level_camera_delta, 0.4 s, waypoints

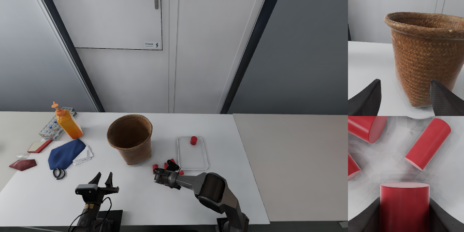R 4 874 292, 19 95 25, 82 -2 -57, 45. L -302 685 250, 0 15 99, 100 -4 1, 53. Camera 897, 2 73 68, 100 -3 0

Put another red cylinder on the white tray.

R497457496499500501455 L500500500500500500501
